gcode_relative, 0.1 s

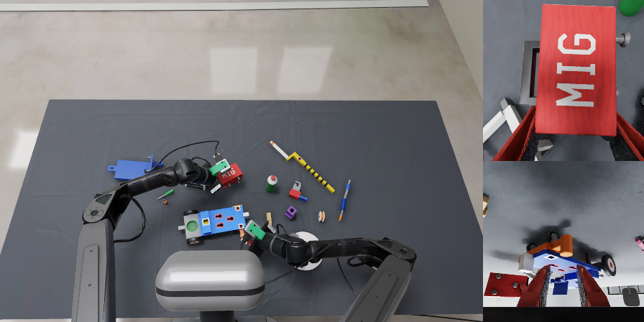R 335 -87 81, 42 56 -72, -81 59 -1, 34. L 547 19 81, 24 -43 -87, -87 -49 0, 52. Camera 65 -30 1208, 45 -3 -89, -3 -100 2

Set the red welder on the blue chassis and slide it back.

T2 G91 G1 X0.1 Y1.2 Z0.3 A0.0 B0.0 C0.0 S11.4
